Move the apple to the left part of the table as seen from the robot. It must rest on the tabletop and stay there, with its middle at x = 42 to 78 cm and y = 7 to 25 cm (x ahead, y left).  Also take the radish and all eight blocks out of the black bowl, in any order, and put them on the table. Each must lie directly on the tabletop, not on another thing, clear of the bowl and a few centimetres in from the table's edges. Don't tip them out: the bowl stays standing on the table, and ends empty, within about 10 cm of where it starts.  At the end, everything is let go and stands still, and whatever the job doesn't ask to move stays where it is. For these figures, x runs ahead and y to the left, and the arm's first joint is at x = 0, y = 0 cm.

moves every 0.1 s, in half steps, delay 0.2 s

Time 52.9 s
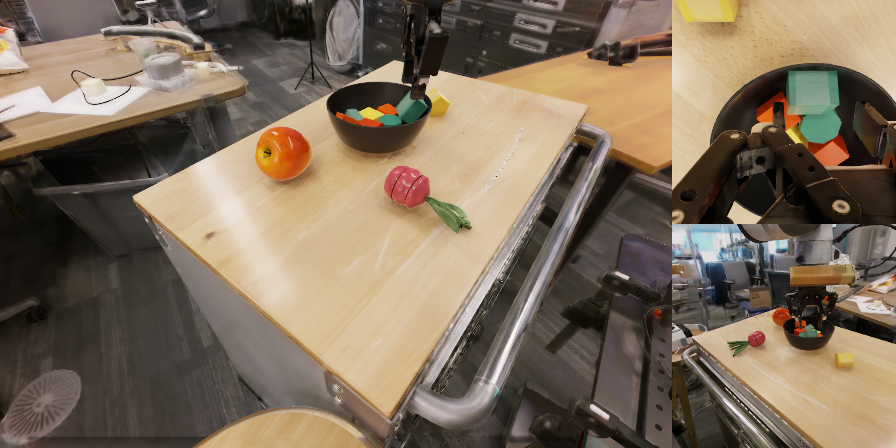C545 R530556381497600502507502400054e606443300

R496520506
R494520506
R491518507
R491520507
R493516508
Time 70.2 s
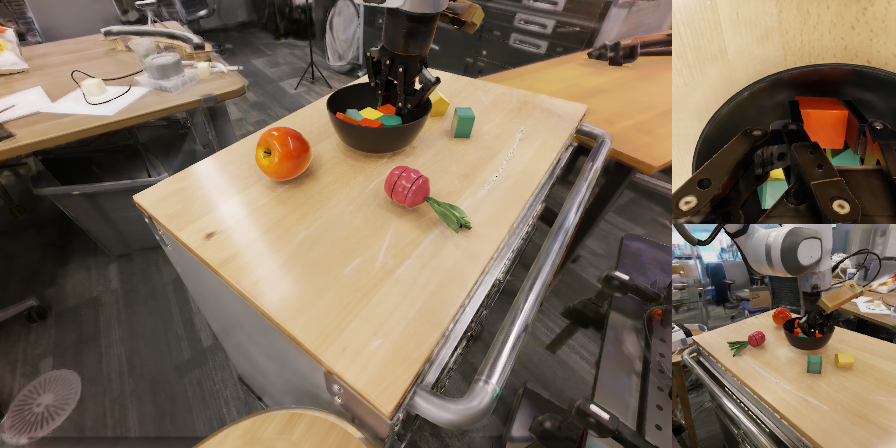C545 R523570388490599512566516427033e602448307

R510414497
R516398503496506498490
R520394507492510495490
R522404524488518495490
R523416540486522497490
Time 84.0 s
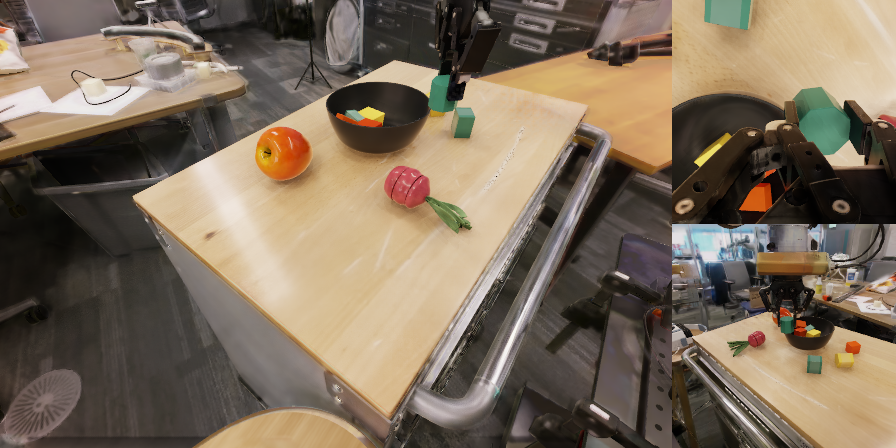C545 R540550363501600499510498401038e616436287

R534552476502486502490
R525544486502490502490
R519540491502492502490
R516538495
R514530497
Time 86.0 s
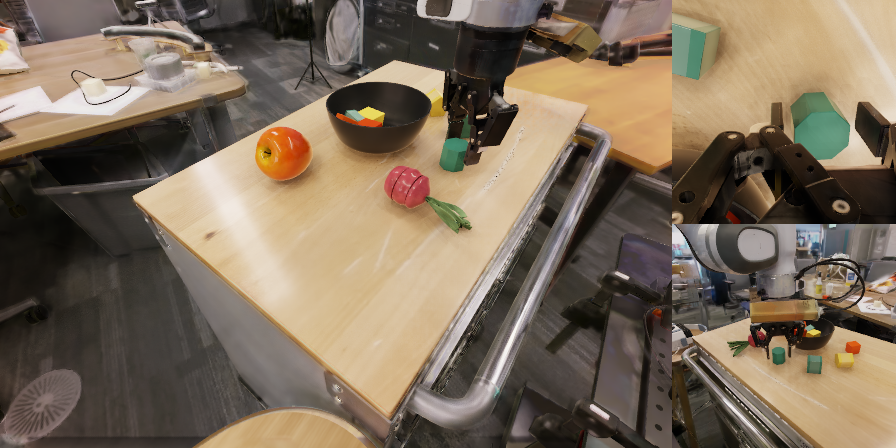C545 R547571359500600500520500402056e614437289

R498494496
R498494496
R498496496
R498498496
R498500496
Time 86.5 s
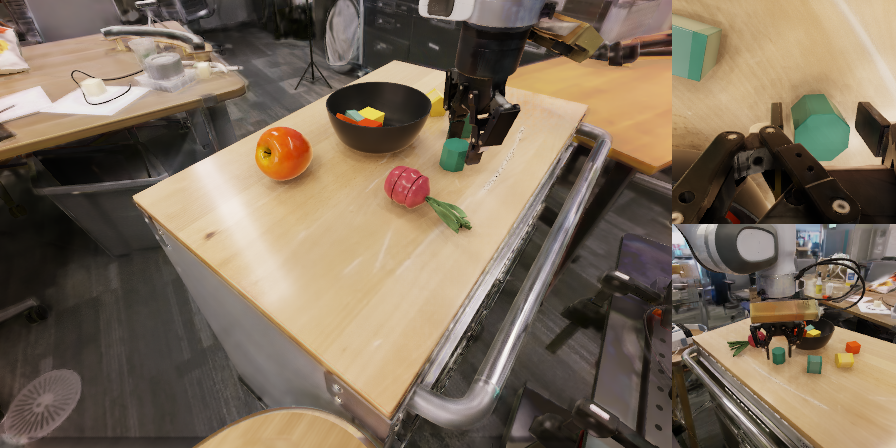C545 R547570359500600500520500402056e614437289

R498500496
R498500496
hold
hold
hold
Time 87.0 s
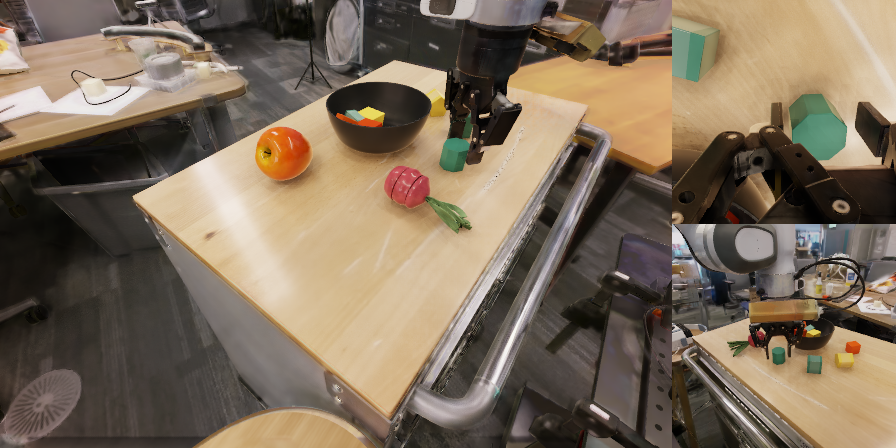C545 R547570358500600500520500402056e615437288

R498484500
R498468500
R496442504
R494420504
R481408515500494498500
R470408524500488498500
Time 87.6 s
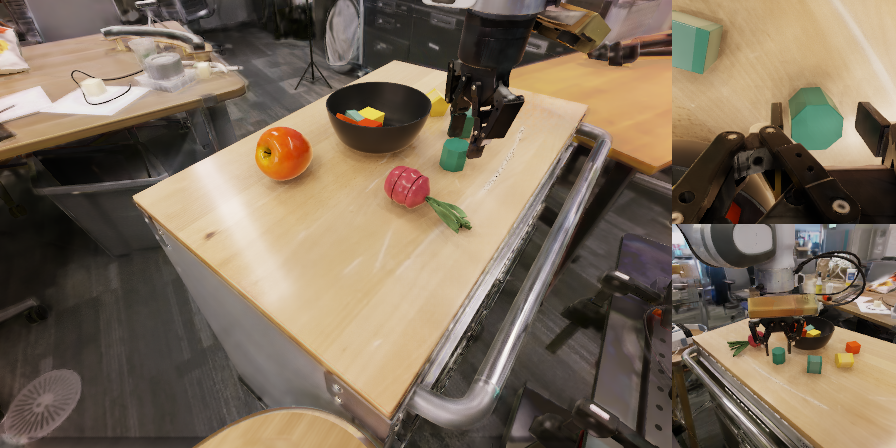C545 R547566358499600500520501402056e616436287

R453426539498480498500
R441446550498474498500
R430474559498468498500
R421496567496466496500
R415518570496464496500
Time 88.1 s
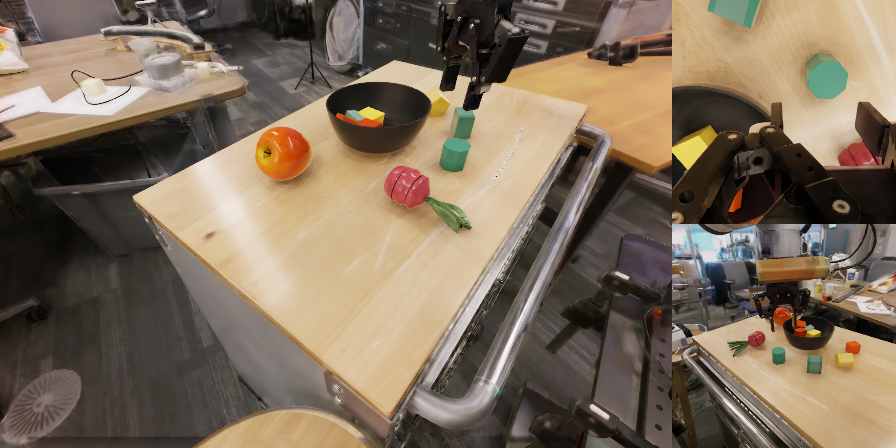C545 R540549364497600503532503405056e617436285

R413530576496462494500
R413540576496464494500
R415544576498464494500
R436538560498476494500
R444538554498480494500
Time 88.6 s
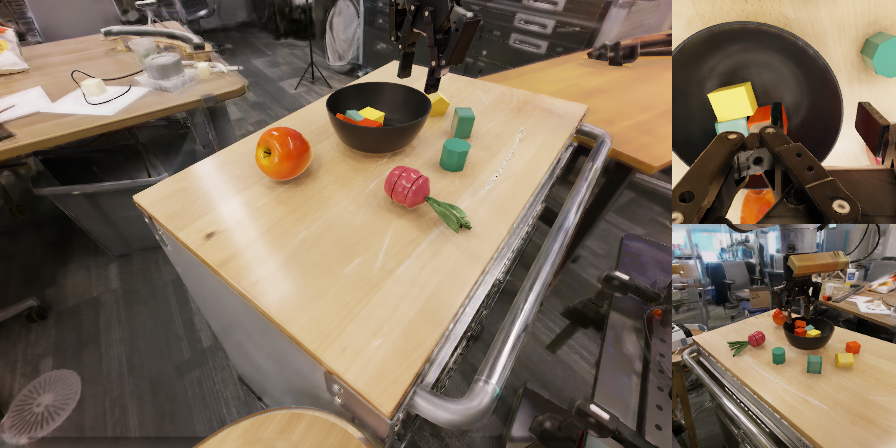C545 R528550373496600502551504414056e610440293

R452538551498482494500
R457536549500484494500
R465532544500486494500
R472534536501490492500
R478534533501492492500
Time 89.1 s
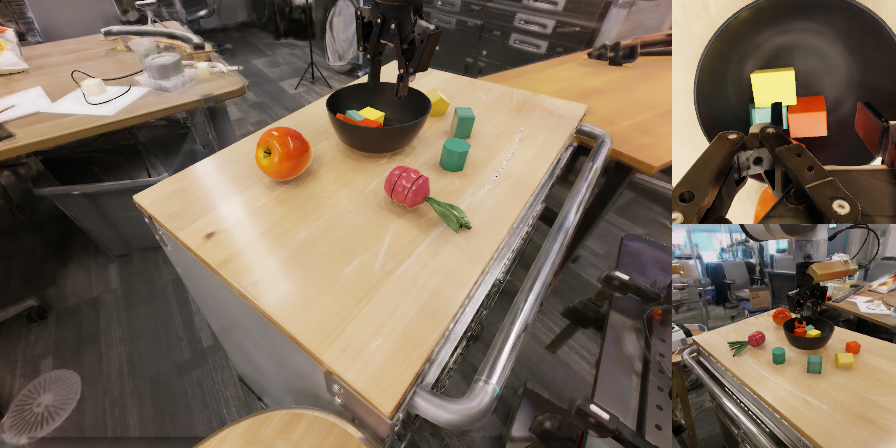C545 R518555380495600501562504422056e602445302

R482534529501494492500
R484532527501496492500
R488530527501496492500
R490530525503496492500
R492532524503498492500
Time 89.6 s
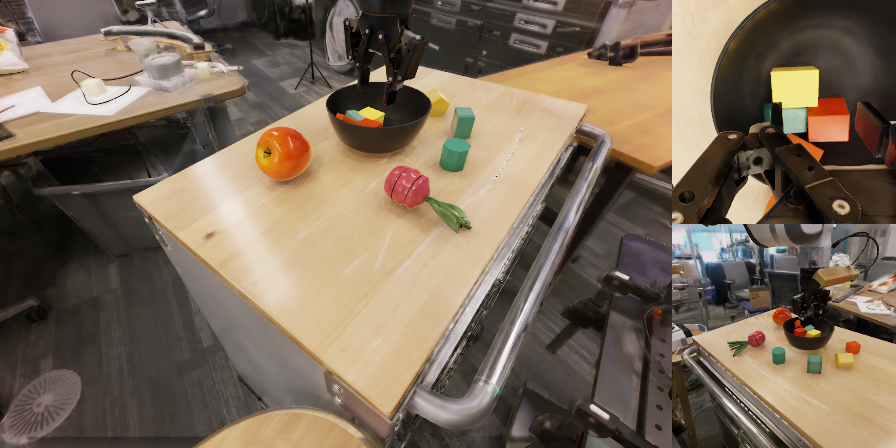C545 R515559382495600500565504424056e599448305

R495530522502498494500
R495526520502498494500
R493520522502498494500
R493516522504498494500
R493516522504498494500
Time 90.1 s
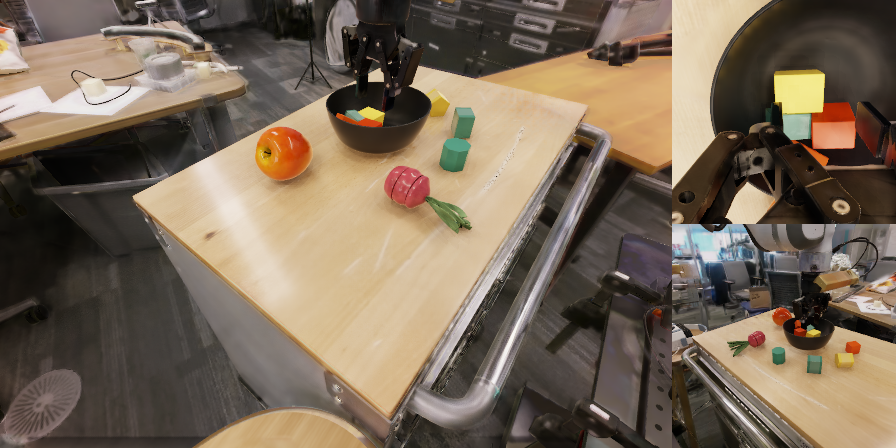C545 R515561382496600500565503424056e597450307

R495516520504498494500
R495516518
R495512512
R496506506
hold
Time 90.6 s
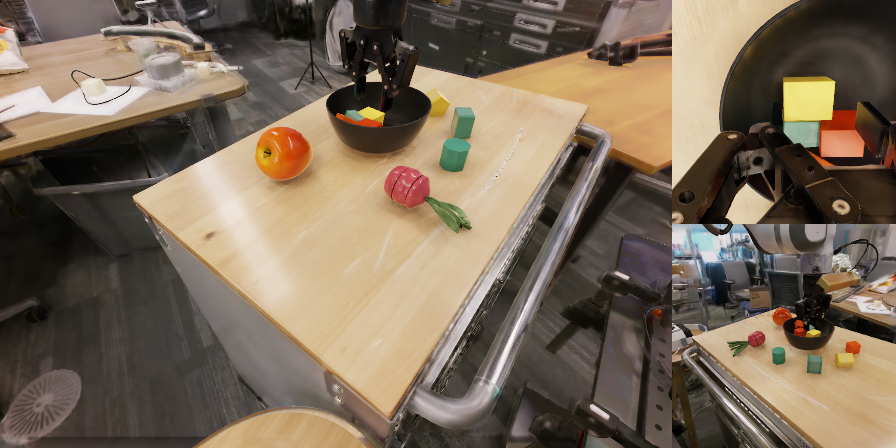C545 R514563385497600501567503426056e596451308

R500496498
R502494496
R504496496
R506496496
R506498496
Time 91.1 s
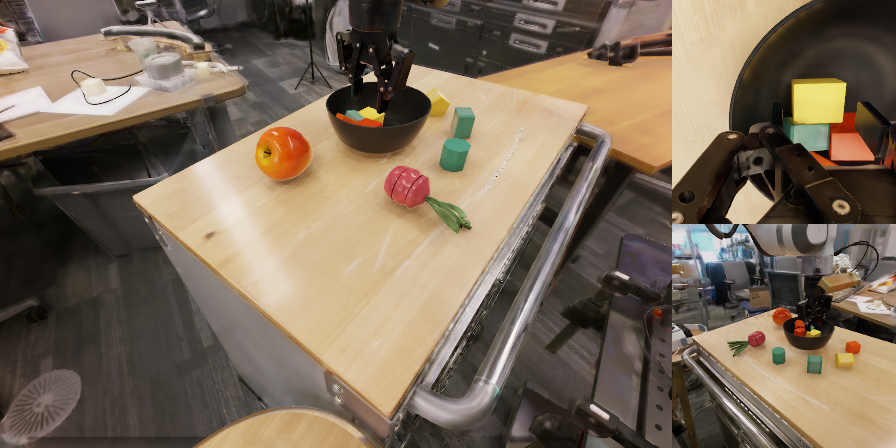C545 R513564386498600502566503425056e595452309

R506496496
R506496496
R504496498
R504496498
R504496498
R504496498
R504498498
R504500498
R504502498
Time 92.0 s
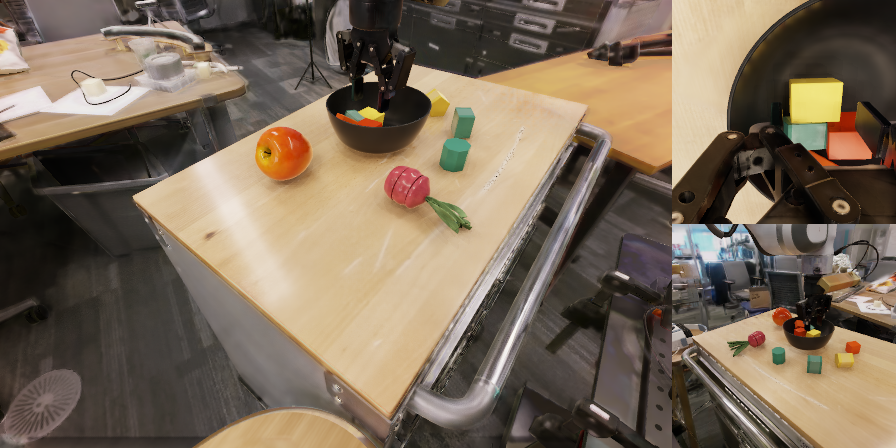C545 R514563385498600502566502425056e595452309

R504502498
R502502496
hold
hold
hold
hold
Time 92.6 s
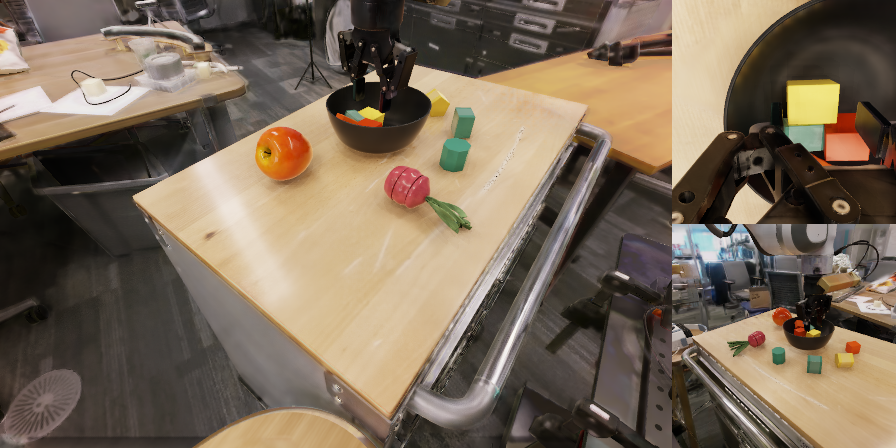C545 R514563385498600501566502425056e596452308

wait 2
R498510502500498496500
R498518502501496490500
R498516502501496490500
R496522504498498494500
R493526508
R495530510
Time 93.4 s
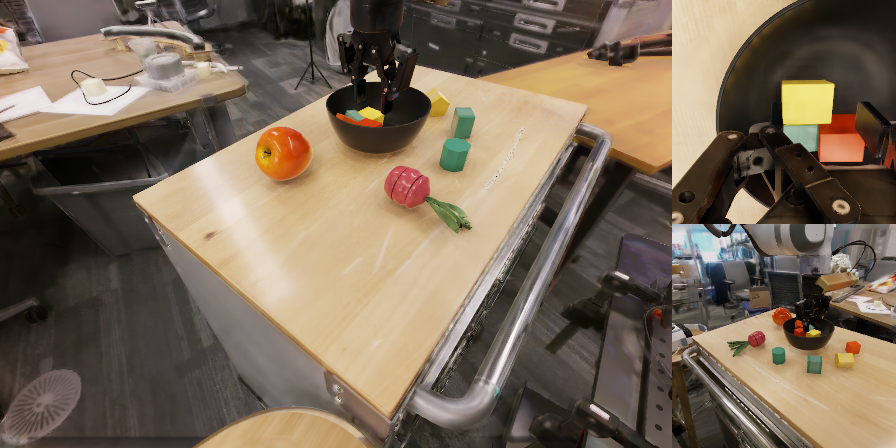C545 R515564384501600502568501427056e595452308

R495532512
R493532512
R491532511
R489526513
R489522513
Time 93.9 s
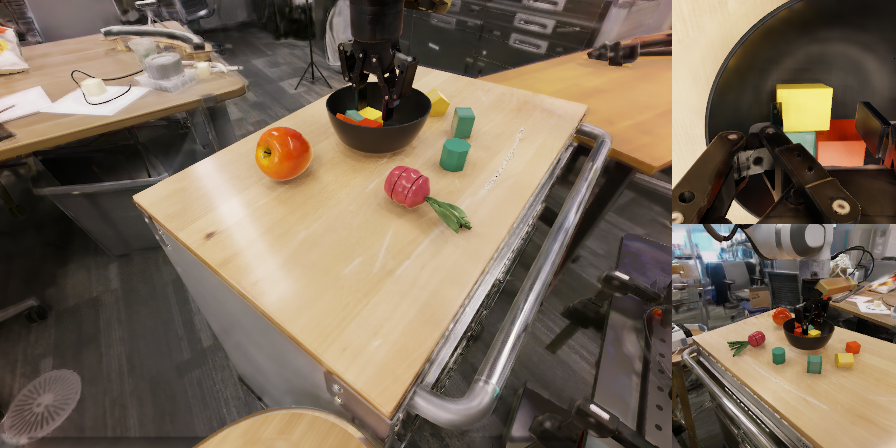C545 R516567383502600501568499426056e594453309

R489522513
R489522513
R489522513
R491522511
R493522510
R495520508
